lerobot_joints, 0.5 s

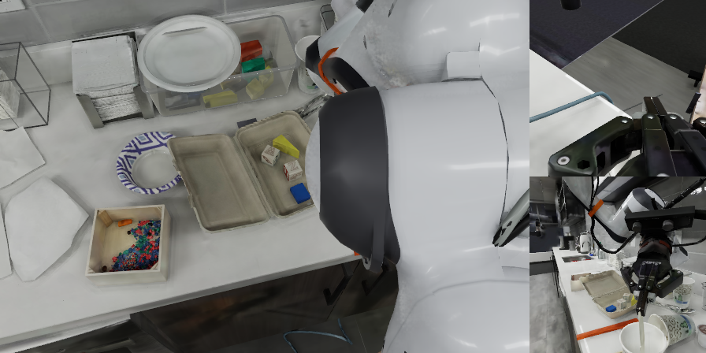R joints -11 17 -19 -112 -41 89 -42, 303 -386 188, -78 -38 -50, -43 90 -1, 3. Camera 86 132 802, 45 -22 -86, -45 -89 0
{"j1.pos": -11.5, "j2.pos": 16.9, "j3.pos": -18.7, "j4.pos": -112.3, "j5.pos": -41.3, "j6.pos": 88.5, "j7.pos": -41.6, "grip.pos": 4}

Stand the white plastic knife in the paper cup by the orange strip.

{"j1.pos": -12.0, "j2.pos": 19.3, "j3.pos": -18.6, "j4.pos": -112.6, "j5.pos": -39.3, "j6.pos": 90.6, "j7.pos": -40.4, "grip.pos": 0}
